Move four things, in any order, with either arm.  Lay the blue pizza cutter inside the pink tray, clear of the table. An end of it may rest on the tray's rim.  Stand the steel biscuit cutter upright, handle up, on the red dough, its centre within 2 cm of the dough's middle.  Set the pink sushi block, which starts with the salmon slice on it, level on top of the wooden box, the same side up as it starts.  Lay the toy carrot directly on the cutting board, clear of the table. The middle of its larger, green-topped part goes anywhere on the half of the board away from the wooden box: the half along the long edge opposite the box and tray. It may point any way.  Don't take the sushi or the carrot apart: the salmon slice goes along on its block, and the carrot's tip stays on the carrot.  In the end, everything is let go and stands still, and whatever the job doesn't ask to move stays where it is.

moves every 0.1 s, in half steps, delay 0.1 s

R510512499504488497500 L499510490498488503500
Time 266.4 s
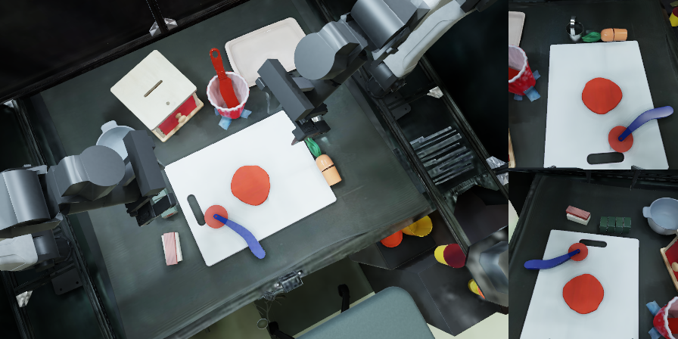C579 R513651302443571460445503584074 L460658275566571525538498407072

R522526498506474494500 L498520478496476507500
R539548499513452489500 L495540460490456513500
R556570499518436485500 L488558452486436517500
R571594503525422480500 L478578449480420523500
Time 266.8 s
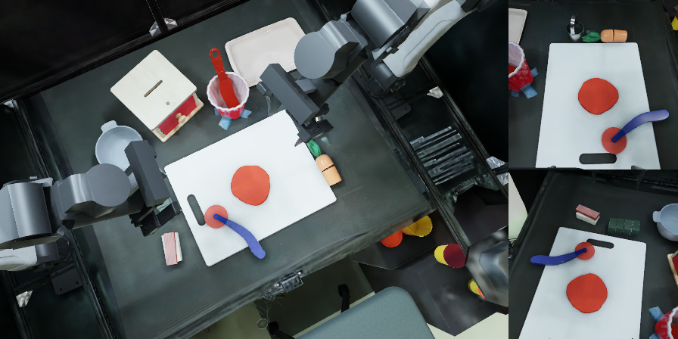C579 R515652301449572453433500574074 L463658269563571531548496412072

R584608506530414475500 L468598450476410530500
R592612508534410476500 L463604452474402534500
R594616509536408477500 L459594450475400532500
R596620508539406479500 L460584448476400526500
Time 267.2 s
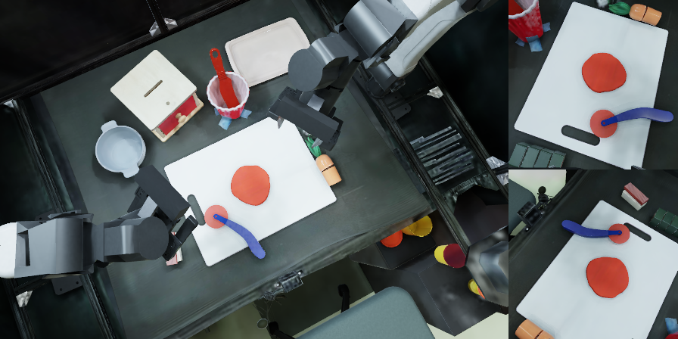C579 R525664301474581447407495538074 L462672257537583542581494442072

R599622507541404479500 L460578445476400523500
R599620512541404484500 L458580444475402520500
R594614516541406488500 L459578443475402520500
R588606519537414491500 L460574444477410517500
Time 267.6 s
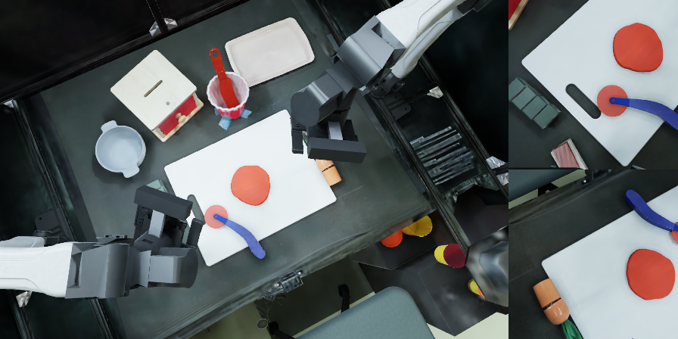C579 R535676300496589454400494497074 L460681249515589542597494477072

R578596521535422494500 L464566441476416514500
R560580524530440496500 L468552450480432512500
R546566528527454497500 L470546460482446511500
R529550530523474497500 L471536474488464514500
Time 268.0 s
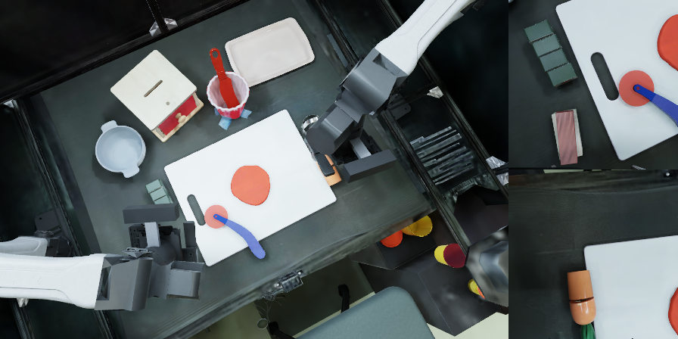C579 R543685298509592463407494463074 L459687242503593536599493511072

R520540530521484496500 L469532485493478517500
R516534529519492495500 L466532490496488519500
R516534529518494492500 L467530493498492520500
R517534528518496492500 L467530493498496520500
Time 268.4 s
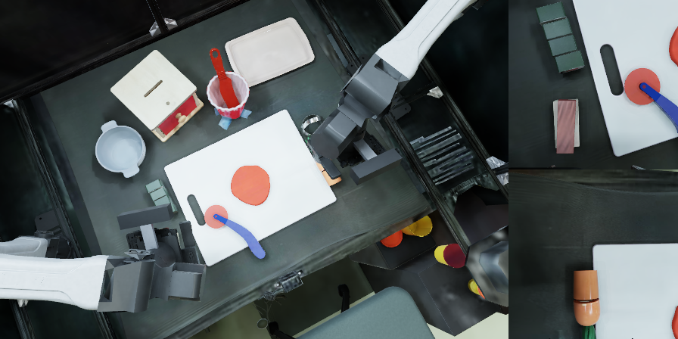C579 R544686299509593464409493459074 L459687241502594534598492519072

R517534528518496492500 L466530495498496520500
R518528526517498491500 L468526496499498518500
R514516519513498493500 L476518498499498513500
R508506511506500497500 L485508498501500507500
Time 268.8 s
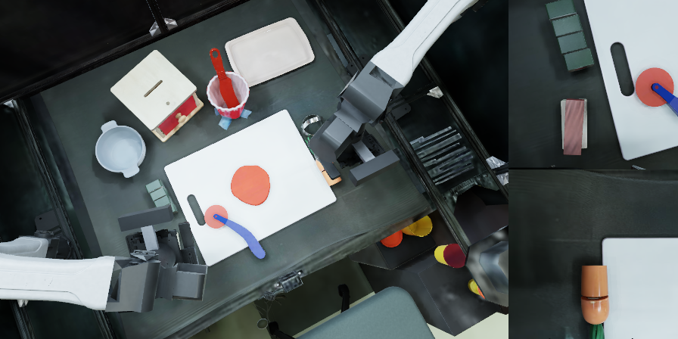C579 R546689302513595471410499457074 L456691240494594533598499520072

R504502505 L496504500
L497502501
L502500501
hold
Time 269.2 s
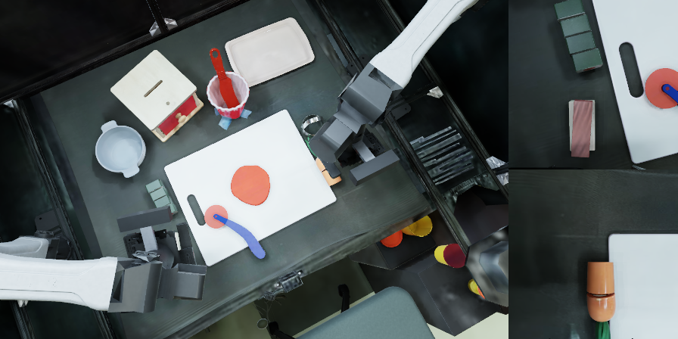C579 R546690302513595472410500457074 L455691240493594533598500520072

L504498500
L504498500
L504498500
L504498500
L504498500
L503498502
L503498502
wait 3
R487498502 L492498498500506500500
R477498508499498502500 L485498494500512500500
R472498509 L480498491500514500500
R469498510 L481494489499516497500
R476498505 L492488493498514495500
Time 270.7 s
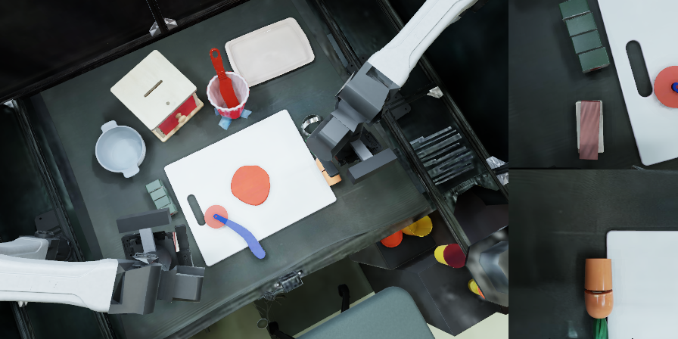C579 R544690304513595473410500457074 L452693239491594534599504517072

R484494500 L501486498499510493500
R489492496 L505488498499506493500
R489492496 L505490498499506493500
R489492496 L505490498499504493500
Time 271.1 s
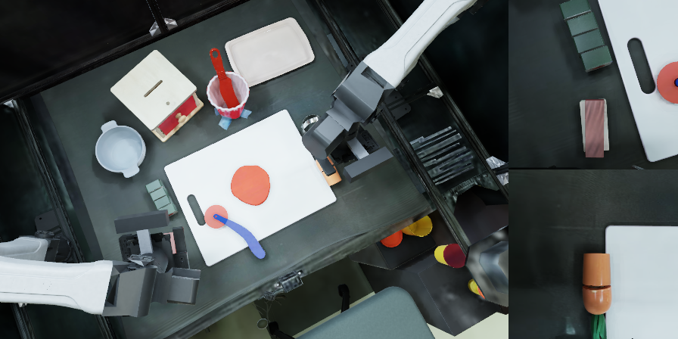C579 R543691304513595473410500456074 L451692239492594534599504515072

R489490496 L505490498499504493500
R489490496 L505492498499504493500
R491490495 L504494500
R497496496
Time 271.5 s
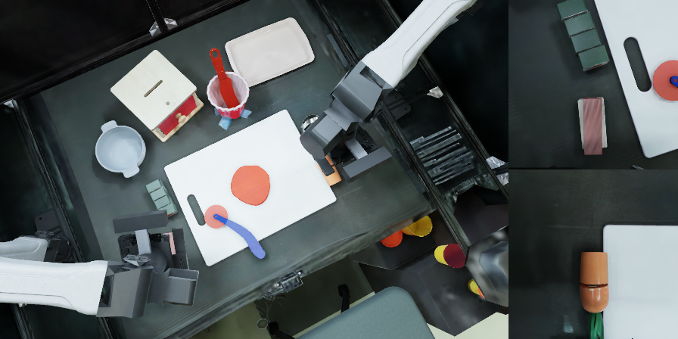C579 R542690304513595473410499456074 L452691238495594533599501513072

hold
hold
hold
hold
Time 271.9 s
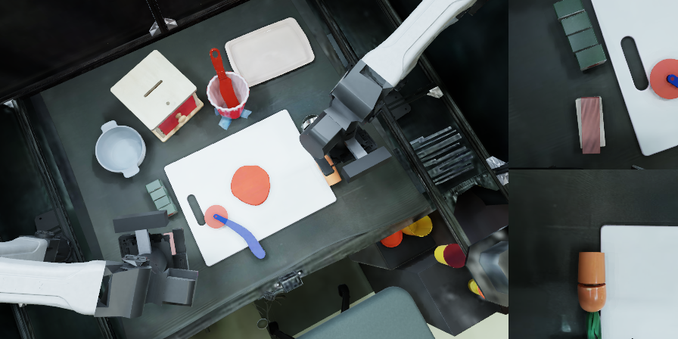C579 R542690304513595473410499456074 L452691238496594533599500512072

R496512486496500503500 L510516506500492496500
R490526474493502505500 L520530509499484490500
R495550468493500505500 L515554518499482493500
R501572466494500503500 L511570525500482496500
R513580473498500499500 L506574531501484498500
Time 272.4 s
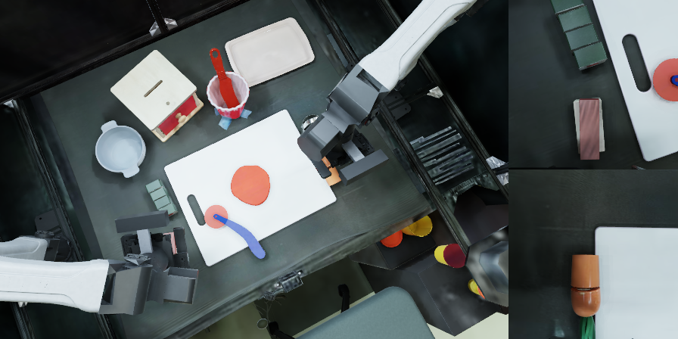C579 R541694302512595472411498455074 L452697239496594533599499515072

R513576473 L503574531500486500500
R510560474495502502500 L503566527500490500500
R506550476495502502500 L503560523501492503500
R506540481 L505548516501494503500
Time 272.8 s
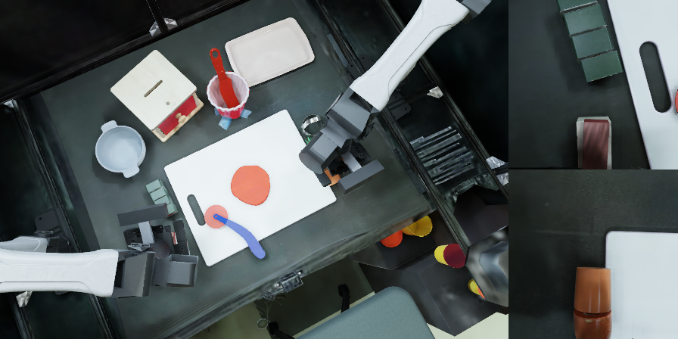C579 R544704300515595474411501454074 L450706243495594533598499520072

R507534483 L504540514
R509526489 L500530512
R508520490497504501500 L498524512500496504500
R507516492 L499520511501498507500
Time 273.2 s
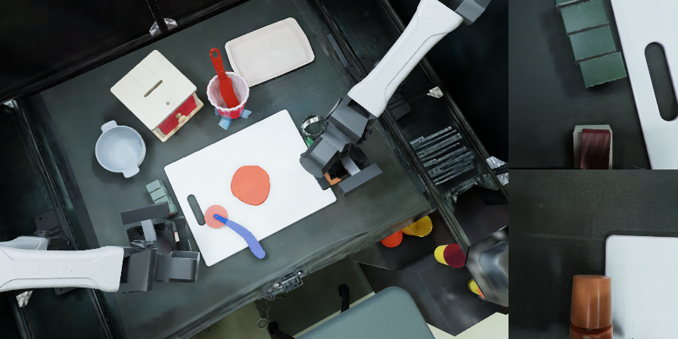C579 R544707299514595473411500454074 L451709244496594533598497520072

R507516492 L497518510501498507500
R507514495 L495518509501498507500
R506514497 L498516508501496507500
R508512498 L496514507501496507500
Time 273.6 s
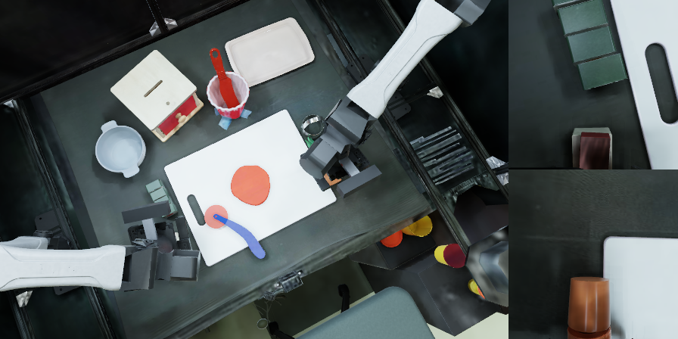C579 R544707298514595473411500454074 L450711245493594533598500521072

R508512498 L500508504
R506510497
R504506497 L504496500
L504494500
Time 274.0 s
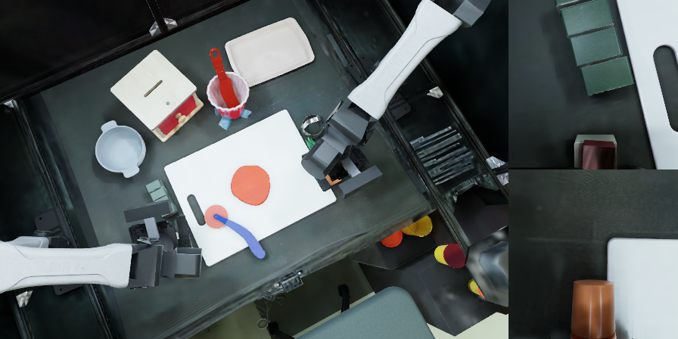C579 R545709298514595472411500455074 L450712245491594533598501521072

L504494500
L504496500
L503496499
hold
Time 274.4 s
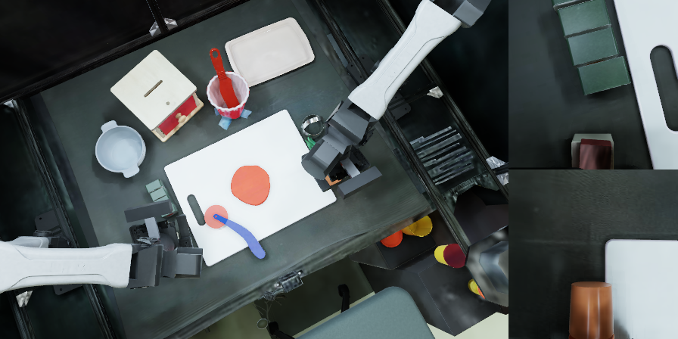C579 R544709298513595472410500455074 L451711245492594533598500521072

hold
hold
hold
R500498500500498500460 L498500499500500500460
R500498500500498500460 L498500499500500500460
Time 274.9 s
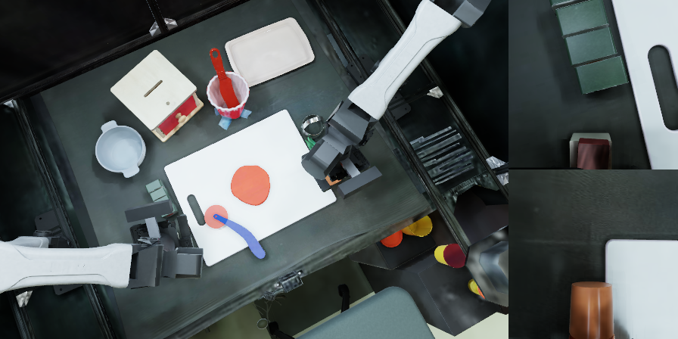C579 R544709298513595472411500455050 L451711245492594533598500521049

R500498500500498500460 L500500500500500500460
R500498500500498500462 L500500500500500500462
R500498500500498500464 L500500500500500500468
R500498500500498500464 L500500500500500500468
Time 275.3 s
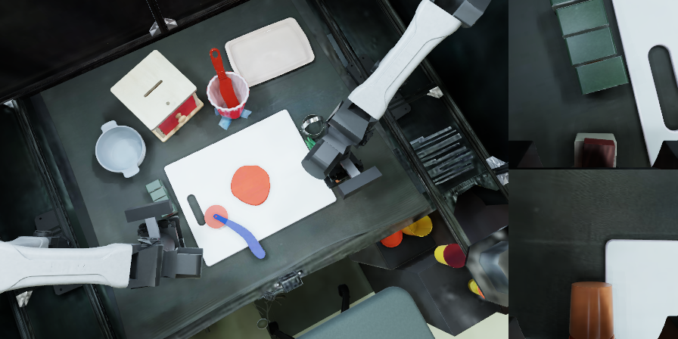C579 R544709298513595472411500455037 L451711245492594533598500521033

R500498500500500500464 L500500500500500500468
R502486497 L500480500
R503472495 L500460500
R506454490 L500432500
R505434482 L497410501
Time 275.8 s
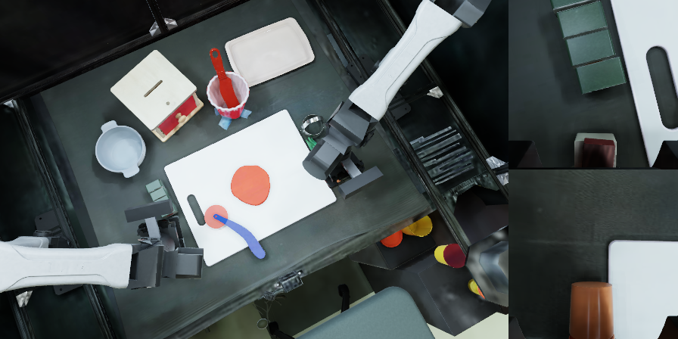C579 R546707298515595474411502454037 L452707245491594533598502521033

R502432480 L493412501
R499438486 L488424500
R500458496 L483452502
R501472503 L481472501
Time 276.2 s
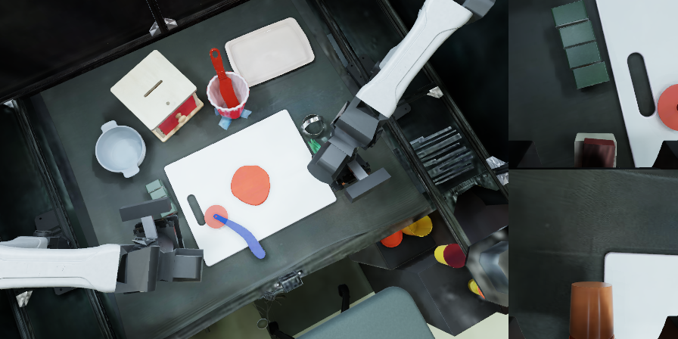C579 R546702295515595473412500453037 L453698245492594533598500521033

R499478502 L486482501
R497478498 L493482501
R496478495 L497482501498500495490
R494476494 L497482501499500493490
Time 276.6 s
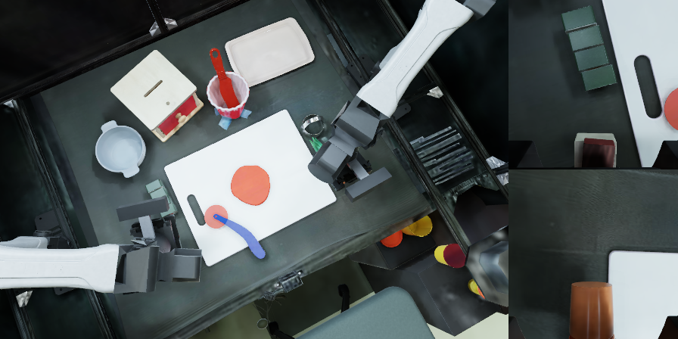C579 R547701296516595474411502454037 L451698245490594533598503521033

R494478494 L498484499499500493490
R494484494 L497490501
R497494498 L496500500
L496506500
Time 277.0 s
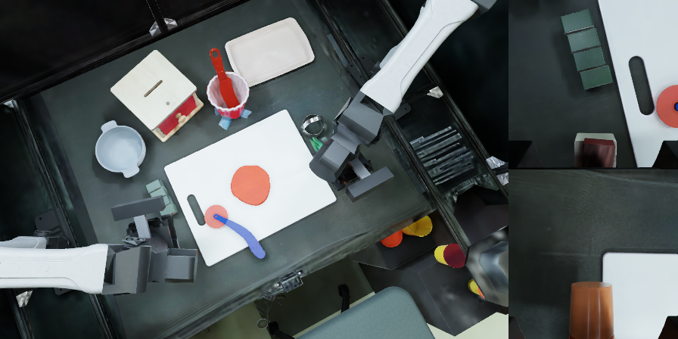C579 R546699295514595471411499455037 L451695245494594533598499521033

L496506500
L496506500
L496506500
L496506500
L496506500
L497504501
hold
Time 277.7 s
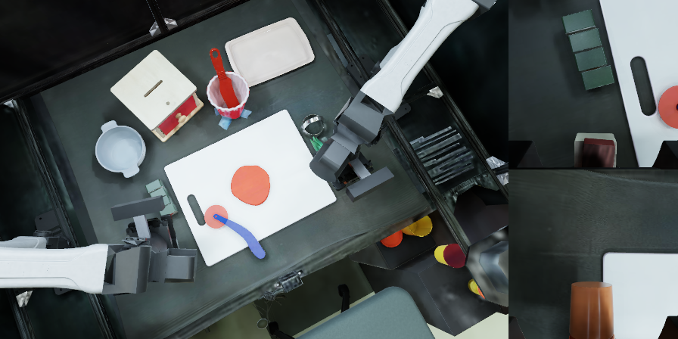C579 R546699295514595472411500455037 L451695245493594533598500521033

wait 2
R495500497 L498494524499504502490
R490500494 L493484549500508500490
R482498488 L490468588502514501490
R475498484 L488454612503522499490
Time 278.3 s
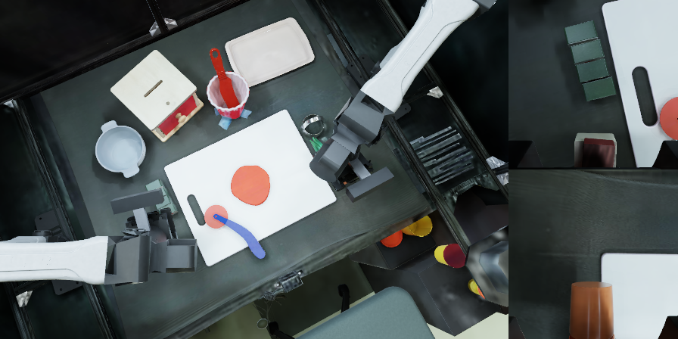C579 R545698294513595471411499455037 L449695252491594532597501523033

R471500482 L487442630503530499490
R471500482 L493434640504536497490
R468502484504500497490 L503428646506542494490
R467504486 L507428648505544491490
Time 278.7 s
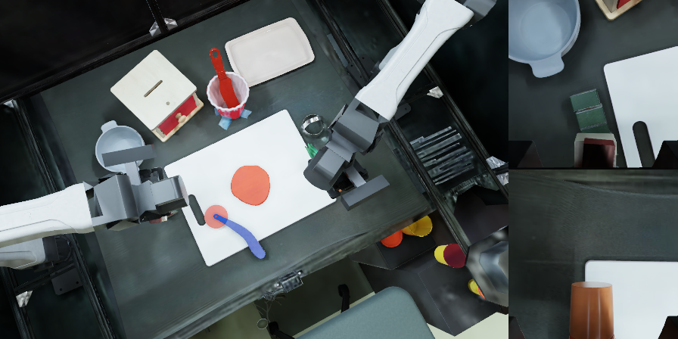C579 R541696289513595471410498455037 L444686278491594532599504517033

R466508488 L507436648504546493490
R467512489 L510444650503548495490
R469520490504500497490 L512460651502548497490
R471526491 L512468651501548498490
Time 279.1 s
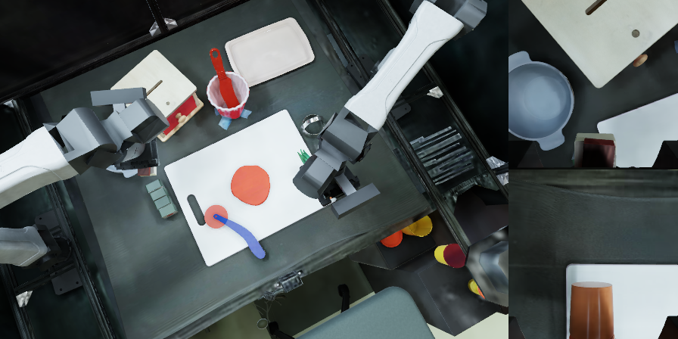C579 R537696286513595471410499456037 L441678299496594534600502506032

R476536494 L511474653502548497490
R478540495 L512476655502546497490
R481540494 L509490640502544497490
R479540493 L507504623499540497490
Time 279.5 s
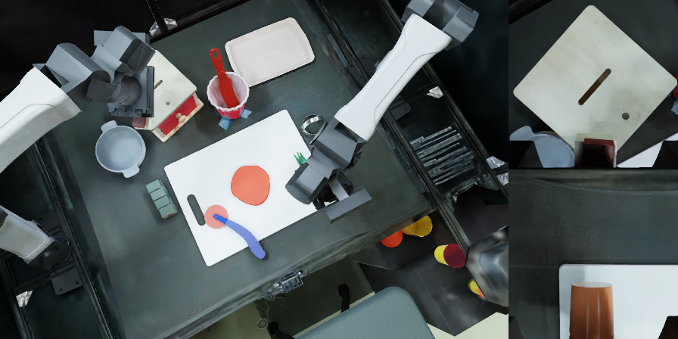C579 R535700285515595474410502456037 L439675325501593536600501492032

R482538495 L508528580497534498490
R488540500 L514542553497528498490
R492540507 L519544524497522498490
R493538508 L524540518500518496490
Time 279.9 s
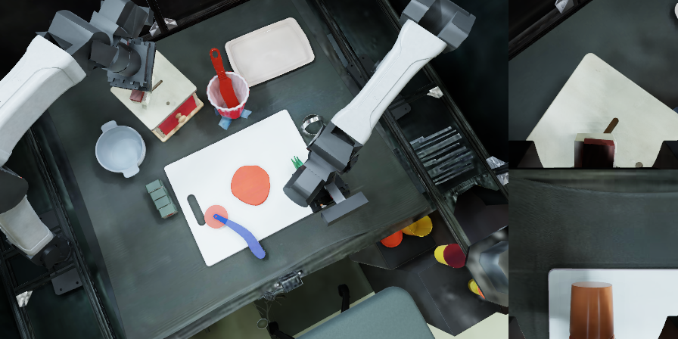C579 R534702284513595472410500456037 L438679335504594533598502482032

R493534508 L523536515503514495490
R492530507 L520532513502510497490
R493528508 L522522514503508495490
R493528508 L523512517504508493490
